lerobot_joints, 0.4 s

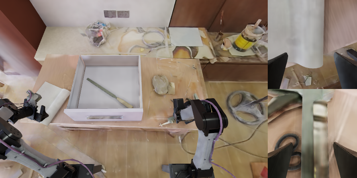R joints 5 130 46 17 51 64, 351 -394 26, 31 -76 -58, -94 -35 -4, 75. L joints 48 127 81 -31 34 67, 335 583 102, 53 -24 -81, -39 -92 1, 86. Camera 63 0 977, 45 -1 -89, 0 -100 1
{"right_j1.pos": 4.6, "right_j2.pos": 130.5, "right_j3.pos": 46.5, "right_j4.pos": 17.1, "right_j5.pos": 51.2, "right_j6.pos": 64.2, "right_grip.pos": 86, "left_j1.pos": 48.0, "left_j2.pos": 127.2, "left_j3.pos": 80.7, "left_j4.pos": -31.4, "left_j5.pos": 33.9, "left_j6.pos": 67.4, "left_grip.pos": 99}

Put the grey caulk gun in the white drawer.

{"right_j1.pos": 4.6, "right_j2.pos": 130.5, "right_j3.pos": 46.1, "right_j4.pos": 17.0, "right_j5.pos": 51.3, "right_j6.pos": 64.3, "right_grip.pos": 87, "left_j1.pos": 48.0, "left_j2.pos": 127.2, "left_j3.pos": 80.7, "left_j4.pos": -31.4, "left_j5.pos": 33.9, "left_j6.pos": 67.4, "left_grip.pos": 100}
